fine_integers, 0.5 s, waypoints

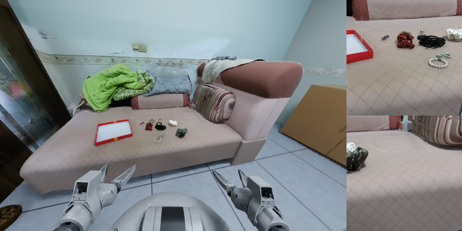R 335 -263 127, 93 -1 -38, 0 -100 1, 119. L 335 252 139, 93 -1 -36, -1 -100 1, 119. Base. Camera 35 22 592, 88 -2 -48, 0 -100 4
33451,-26270,12653,25975,121,17445,11892,33524,25245,13916,25819,-56,17696,11918,0,0,0

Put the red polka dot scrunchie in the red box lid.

33449,-26272,12646,25976,120,17445,11892,33527,25245,13926,25817,-57,17700,11906,2523,-319,-149
